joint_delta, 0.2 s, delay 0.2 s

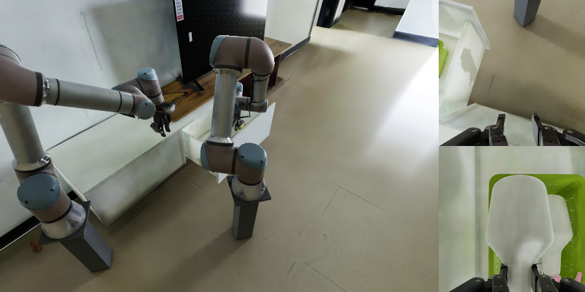R joints 67 -53 117 -154 -90 31, 545 -472 320, 2 -2 -100, 80 60 0, 29. L joints 26 -78 109 -125 -97 -116, 333 -49 541, -8 -9 -99, -80 60 1, 36. Camera -603 -117 1314, 70 -16 -69, -22 -98 0

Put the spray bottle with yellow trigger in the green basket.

R502540496464500501471 L500500500500500500499
